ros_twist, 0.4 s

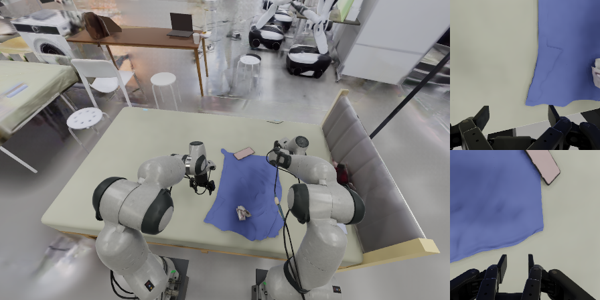R 709 -340 677, 37 2 -93, 92 -9 37, 35. L 413 146 641, -32 -11 -94, -14 -98 16, 89. Camera -57 -1 1655, 63 4 -77, 10 -99 3

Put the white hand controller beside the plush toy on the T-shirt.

right_twist: {linear: {x: 0.000, y: 0.000, z: 0.000}, angular: {x: 0.00, y: 0.00, z: 0.00}}
right_gripper: {position: 0.035}
left_twist: {linear: {x: 0.014, y: 0.118, z: -0.006}, angular: {x: -0.11, y: 0.06, z: 0.32}}
left_gripper: {position: 0.089}
